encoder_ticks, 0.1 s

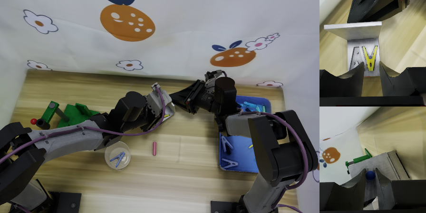R joints 16 110 41 42 -39 73, 363 -70 71, 49 79 -35, -20 -29 -94, 17. L joints -46 100 48 17 5 4, 298 -22 61, 50 -66 -56, -80 -60 -1, 27. Camera 8 -34 862, 37 1 -93, 5 -100 1
2226,3301,2519,2521,1601,2875,17,1522,3189,2599,2246,2109,2097,27

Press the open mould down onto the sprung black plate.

2223,3297,2515,2510,1615,2870,0,1533,3189,2598,2254,2120,2099,27
